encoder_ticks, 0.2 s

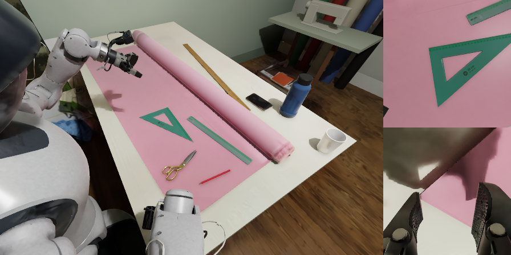R joints -121 41 106 -130 -73 -34 9, 313 -220 28, 15 19 -97, 62 75 24, 46. L joints 62 -29 -105 -122 16 11 -79, 460 339 311, 78 -23 -58, -26 -96 3, 121. Camera 216 -409 748, 39 55 -74, 82 -58 0
670,2517,3255,565,1213,1659,2152,46,2759,1716,849,665,2231,2174,1150,121

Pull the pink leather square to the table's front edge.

690,2482,3232,552,1168,1686,2138,45,2759,1716,849,665,2231,2174,1150,121
